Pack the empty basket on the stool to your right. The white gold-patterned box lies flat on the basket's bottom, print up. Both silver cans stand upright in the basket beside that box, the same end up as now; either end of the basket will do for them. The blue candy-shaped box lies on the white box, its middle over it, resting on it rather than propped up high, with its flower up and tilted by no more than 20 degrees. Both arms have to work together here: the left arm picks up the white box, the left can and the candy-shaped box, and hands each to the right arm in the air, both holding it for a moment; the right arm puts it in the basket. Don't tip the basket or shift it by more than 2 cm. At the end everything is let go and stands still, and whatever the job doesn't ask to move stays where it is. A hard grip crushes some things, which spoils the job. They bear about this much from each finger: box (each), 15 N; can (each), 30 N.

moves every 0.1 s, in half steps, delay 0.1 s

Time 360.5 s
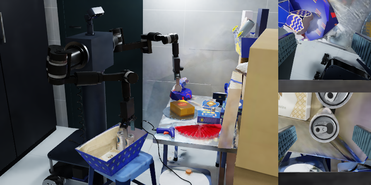C520 R485707621506600495541502591084 L570677765509599513507512401084

L518508547513452482500
L520506548512452481500
L517506545510454481500
L516504543509454479500
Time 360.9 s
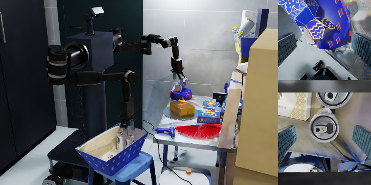C520 R485707621506600495541502591084 L575679775515595526544517412084

L515502539509456479500
L514500537509460478500
L513498536507462478500
L512498532506466481500
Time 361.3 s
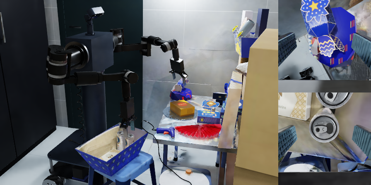C520 R485707621506600495541502591084 L578679783520591537573512433084

L511496528506470481500
L507496523504476483500
L504498518503482486500
L505498513502486489500
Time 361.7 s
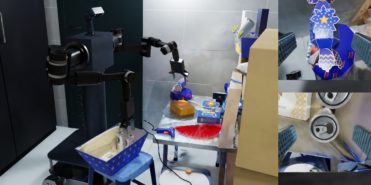C520 R485707621506600495541502591084 L581679789523586545587503450084

L503500507500492494500
hold
hold
hold
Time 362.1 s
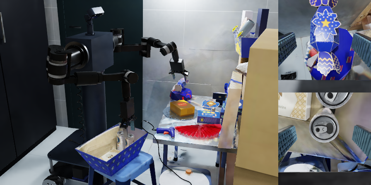C520 R485707621506600495541502591084 L581678790524585546589499454084

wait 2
L501510504
L504522505
L504528505
L502522506503500501500
L502522506
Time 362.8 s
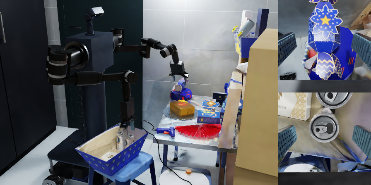C520 R485707621506600495541502591084 L582683791524585547589500454084

L505526507
L503528507
L503528507
L503528507
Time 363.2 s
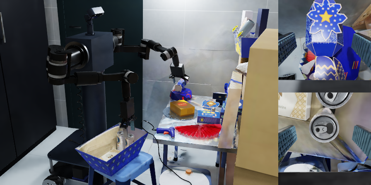C520 R485707621506600495541502591084 L582688792524585547589500454084

L502524506
L502524506
L504520505
L502516506
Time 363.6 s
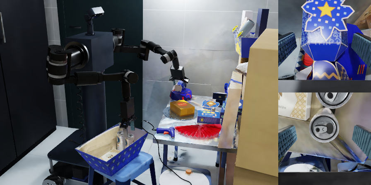C520 R485707621506600495541502591084 L583693793524585547589500454084

L501508504500500500487
L501502502500500500487
L500500500500500500491
hold
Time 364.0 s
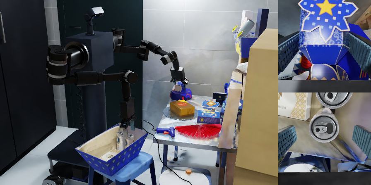C520 R485707621506600495541502591084 L583695794524585547589500454068

hold
hold
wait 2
L500500500500500500495
L500500500500500500495
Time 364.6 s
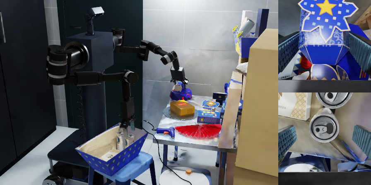C520 R485707621506600495541502591084 L583695794524585547589500454069

hold
hold
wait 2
L500488500
L500476500
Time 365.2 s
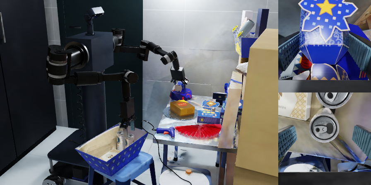C520 R485707621506600495541502591084 L583695794524585547589500454066

L500472500
L500472500
L500472500
L502472499
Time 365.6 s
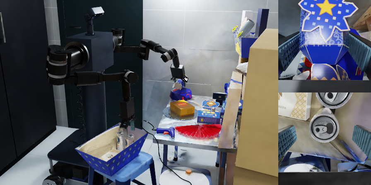C520 R485707621506600495541502591084 L583690794524585547589500455066

L502482499
L500494500
hold
hold
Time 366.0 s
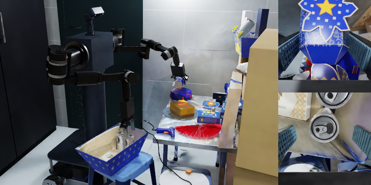C520 R485707621506600495541502591084 L583687794524585547589500455066

hold
L500500496498502501500
L500500478497510503500
L501498452493520505500
L499496430492530507500
L496494410491540510500
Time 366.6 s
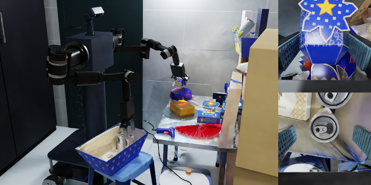C520 R485707621506600495541502591084 L583686788526587542584502445066

L490490388488550509500
L484484373486556509500
L475480364488562509500
L464474353488568507500
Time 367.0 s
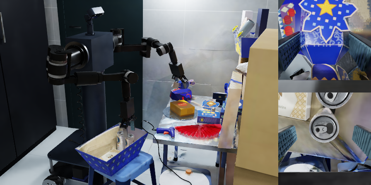C520 R485707621506600495541502591084 L580684763532592523556501417066

L452468345488572507500
L439464343489576504500
L424460343489578500500
L411458350490578497500
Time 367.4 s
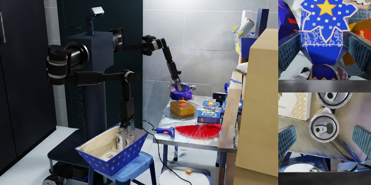C520 R485707621506600495541502591084 L568677731533594496502495400066

L402458359492578495500
L395456369491578493500
L387456380490576491500
L387460397492570490500
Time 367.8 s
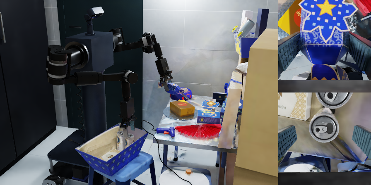C520 R485707621506600495541502591084 L547668701527592471445490417066

L384464409494566489500
L388468423493560488500
L395472437491554488500
L406478450494548489500
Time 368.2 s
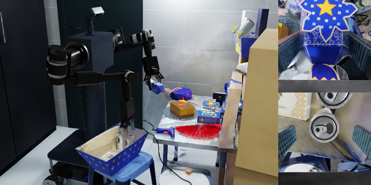C520 R485707621506600495541502591084 L522660683517588455412493454066

L419482460495540491500
L436486471495532493500
L452490482496524495500
L473494491497512497500
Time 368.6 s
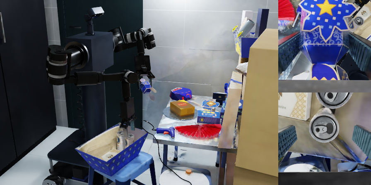C520 R485707621506600495541502591084 L507657676508585448402498481066

L490498495
hold
hold
hold
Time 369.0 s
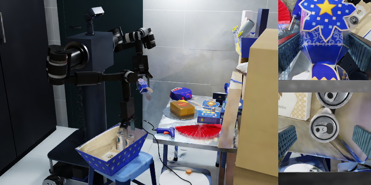C520 R485707621506600495541502591084 L504656675507585447401499485066

hold
R504488499500506500500
R516452496501520502500
R528404500504536505500
R533356507505546509500
R525322521508548510500
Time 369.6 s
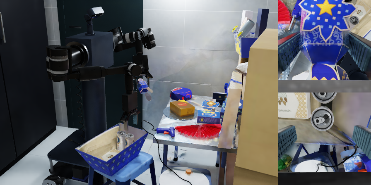C520 R488693621502600496558502581084 L504656675507585447401499485066

R512296536509548507500
R496292546507542506500
R480310550507534508500
R473352542507524506500
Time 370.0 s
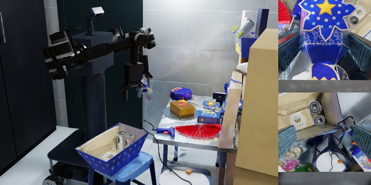C520 R489652629494600503583503556084 L504656675507585447401499485066

R478408527503514503500
R492466512
R499492503
hold
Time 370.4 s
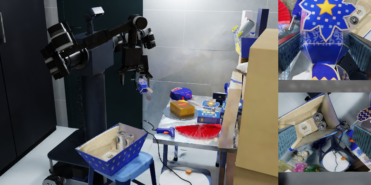C520 R486635634493600506587503549084 L504656675507585447401499485066

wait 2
R513504517502506499500
R547512557506520500500
R580522605513534500500
R591530633517540500500
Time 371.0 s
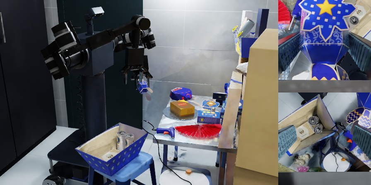C520 R493637642494599510593502538084 L504656675507585447401499485066

R578530627516538503500
R548522589511524502500
R519510538504508500500
R505502507
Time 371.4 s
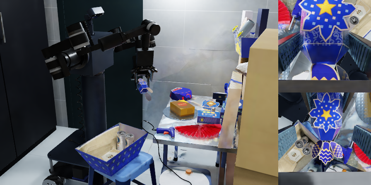C520 R506642663497598520599500516084 L504656675507585447401499485066

hold
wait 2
R500532506
R500592517504500500500
R497602520507500502500
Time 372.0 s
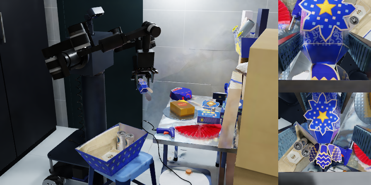C520 R507647665497598522599500515084 L504656675507585447401499485066

R495552510
R499510503
hold
hold
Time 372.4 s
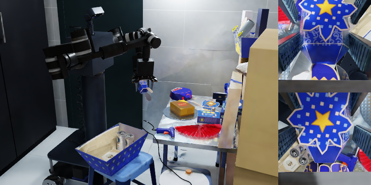C520 R506657667496597524599501515084 L504656675507585447401499485066

hold
R500500500500500500487
R500500500500500500487
R500500500500500500490
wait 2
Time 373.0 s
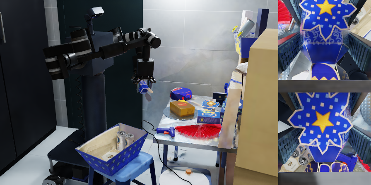C520 R506657667496597524599501515068 L504656675507585447401499485066

hold
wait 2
R500500500500500500496
hold
hold
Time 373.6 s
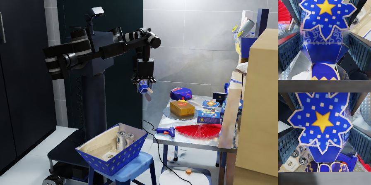C520 R506657667496597524599501515067 L504656675507585447401499485066

hold
hold
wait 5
L500500500502500499519
L500500500500500500519
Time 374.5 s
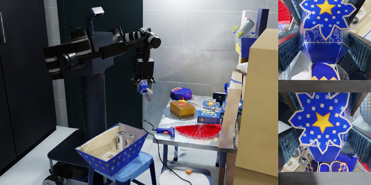C520 R506657667496597524599501515065 L504656675507585447401499485067

L500500500500500500515
L501500502500500500505
hold
hold
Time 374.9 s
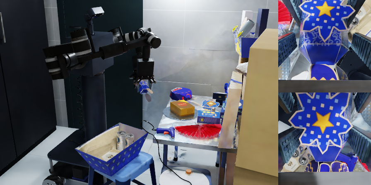C520 R506657667496597524599501515065 L504656674507585447401499485083

hold
L498488505
L497478510
L500474511
L500474511
L500474511
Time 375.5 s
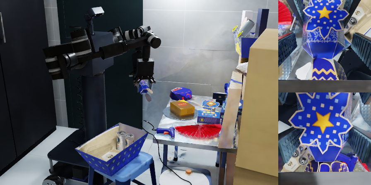C520 R506657667496597524599501515065 L504652676507585447401499485083

L499474513
L499474513
L499478509
L499478509
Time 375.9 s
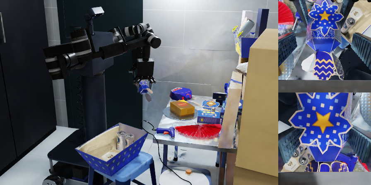C520 R506657667496597524599501515065 L503647679507585447401499485083

L498476511
L498474511
L500474511
L500474513
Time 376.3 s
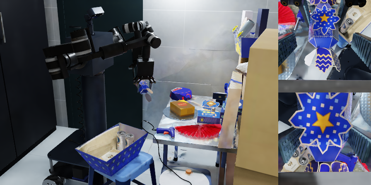C520 R506657667496597524599501515065 L503642681507585447401499485083

L499474513
L498474511
L499478509
L500490504
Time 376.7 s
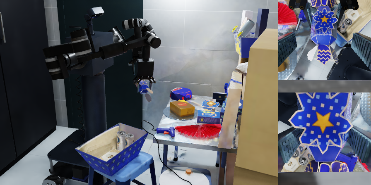C520 R506657667496597524599501515065 L502636683507585447401499485083

hold
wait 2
R499502498
R500502496498504501500
R500504494498508501500
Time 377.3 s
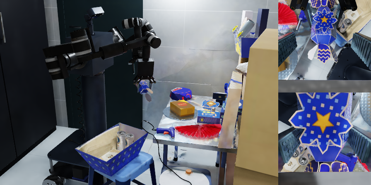C520 R506657667496597524599501515065 L502635684507585447401499485083

R498506490499512503500
R496508484498516505500
R496512482498518505500
R495514481498522505500
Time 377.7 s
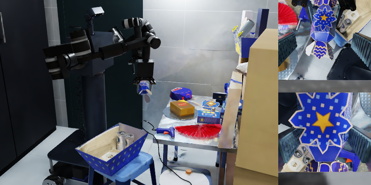C520 R506658664496597523600503504065 L502635684507585447401499485083

R493514475496526506500
R492516473496528506500
R493518471496532506500
R491518469496534508500
